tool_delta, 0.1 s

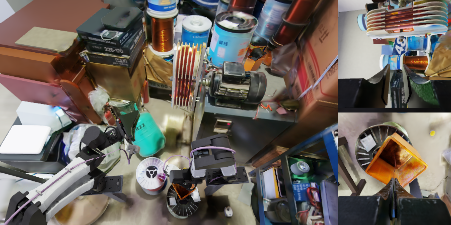R 83 1025 201, -29 95 8, 39 5 92, 1. L -138 624 402, 87 -11 49, 3 99 16, 24. Camera 1396, 0 83 55, 100 0 0

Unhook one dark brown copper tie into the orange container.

R491500506501500500499 L500500500500500500499
